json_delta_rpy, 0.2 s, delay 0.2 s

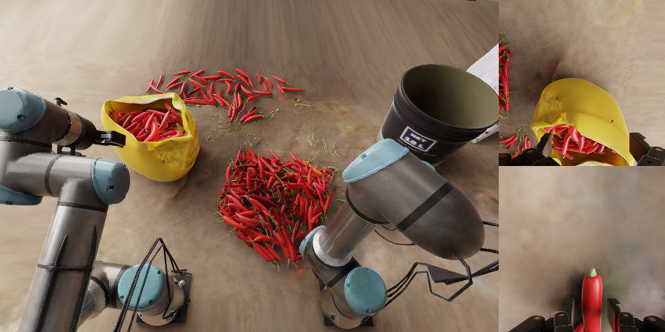R 322 -507 18, 1 0 -100, 58 82 0, 40. L 321 417 422, 48 0 -88, 0 100 0, 87. Camera -157 36 1031, 56 -2 -83, 1 -100 3

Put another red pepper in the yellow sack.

{"right": {"position": {"x": 0.3, "y": -0.2, "z": 5.2}, "grip": 0.24}, "left": {"grip": 1.00}}
